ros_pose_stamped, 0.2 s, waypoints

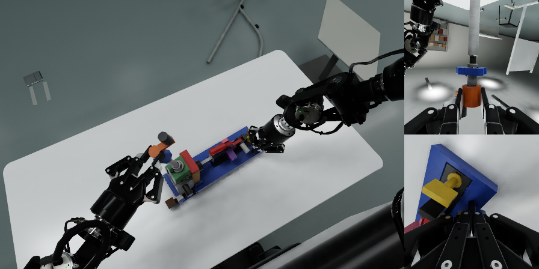R 369 -144 38, 11 34 -93, -77 -57 -30, 0. L 380 158 307, 53 -85 -3, 84 53 -15, 27. Camera 136 167 847, 40 -20 -89, -45 -89 0
right_pose: {position: {x: 0.3690, y: -0.1438, z: 0.0382}, orientation: {x: -0.885, y: 0.429, z: 0.024, w: 0.180}}
right_gripper: {position: 0.0000}
left_pose: {position: {x: 0.3799, y: 0.1577, z: 0.3065}, orientation: {x: 0.300, y: 0.651, z: -0.381, w: 0.584}}
left_gripper: {position: 0.0274}

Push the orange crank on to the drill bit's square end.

right_pose: {position: {x: 0.3690, y: -0.1437, z: 0.0383}, orientation: {x: -0.885, y: 0.429, z: 0.025, w: 0.180}}
left_pose: {position: {x: 0.3802, y: 0.1560, z: 0.3012}, orientation: {x: 0.302, y: 0.652, z: -0.378, w: 0.583}}
left_gripper: {position: 0.0000}
